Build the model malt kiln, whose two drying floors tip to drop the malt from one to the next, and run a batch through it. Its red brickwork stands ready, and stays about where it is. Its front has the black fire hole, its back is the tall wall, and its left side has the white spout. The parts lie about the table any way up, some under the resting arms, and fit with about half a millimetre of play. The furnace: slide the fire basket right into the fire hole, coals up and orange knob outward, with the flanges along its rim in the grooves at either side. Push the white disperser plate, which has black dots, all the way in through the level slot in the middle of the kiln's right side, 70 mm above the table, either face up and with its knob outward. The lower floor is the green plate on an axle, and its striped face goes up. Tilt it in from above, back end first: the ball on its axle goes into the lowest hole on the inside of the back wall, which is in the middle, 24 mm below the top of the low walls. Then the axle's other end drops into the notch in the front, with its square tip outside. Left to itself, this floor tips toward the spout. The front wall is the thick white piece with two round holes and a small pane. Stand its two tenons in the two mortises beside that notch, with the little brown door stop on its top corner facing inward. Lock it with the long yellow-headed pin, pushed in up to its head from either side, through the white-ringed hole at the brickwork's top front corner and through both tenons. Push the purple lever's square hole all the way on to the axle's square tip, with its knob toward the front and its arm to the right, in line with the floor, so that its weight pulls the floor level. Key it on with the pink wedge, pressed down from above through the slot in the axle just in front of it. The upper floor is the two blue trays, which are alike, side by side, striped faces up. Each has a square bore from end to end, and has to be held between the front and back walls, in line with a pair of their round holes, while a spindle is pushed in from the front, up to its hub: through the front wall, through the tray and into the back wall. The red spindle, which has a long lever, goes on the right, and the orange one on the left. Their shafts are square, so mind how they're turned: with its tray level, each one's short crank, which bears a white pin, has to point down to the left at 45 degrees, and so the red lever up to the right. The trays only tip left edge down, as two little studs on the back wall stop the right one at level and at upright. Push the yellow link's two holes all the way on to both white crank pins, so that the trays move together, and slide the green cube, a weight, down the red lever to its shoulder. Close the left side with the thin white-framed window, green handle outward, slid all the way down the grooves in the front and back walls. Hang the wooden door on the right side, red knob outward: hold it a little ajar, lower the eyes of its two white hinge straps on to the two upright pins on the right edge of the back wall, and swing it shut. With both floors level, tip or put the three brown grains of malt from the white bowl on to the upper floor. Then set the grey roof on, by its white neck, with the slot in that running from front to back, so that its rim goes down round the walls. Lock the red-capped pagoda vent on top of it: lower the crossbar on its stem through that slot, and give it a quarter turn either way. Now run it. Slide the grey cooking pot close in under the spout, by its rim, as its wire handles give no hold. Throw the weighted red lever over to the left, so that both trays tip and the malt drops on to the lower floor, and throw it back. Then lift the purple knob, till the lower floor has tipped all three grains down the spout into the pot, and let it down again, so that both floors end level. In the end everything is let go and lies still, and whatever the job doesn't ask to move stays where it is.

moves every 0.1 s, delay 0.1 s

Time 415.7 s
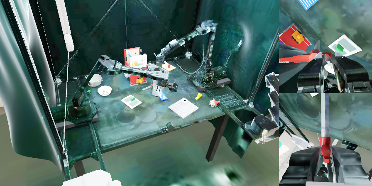C538 R524693518467570436412453494014 L522695509478579557474551418008

L500501499499500500493
L500501499500500500493
L500500500500500500493
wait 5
R500500500500500500514
R500500500500500500514
R500500500500500500511
